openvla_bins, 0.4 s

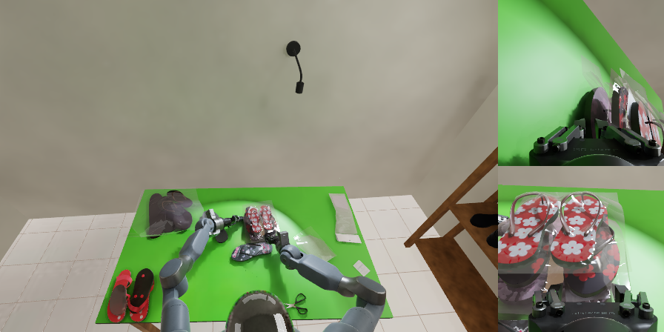R 129 398 1409, -23 -9 97, 97 -13 22, 66. L -35 325 1472, 69 0 73, 59 -59 -55, 14. Camera 1300, -1 -70 -71

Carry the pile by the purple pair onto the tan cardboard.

128 129 129 132 132 126 64 120 127 127 128 128 128 72
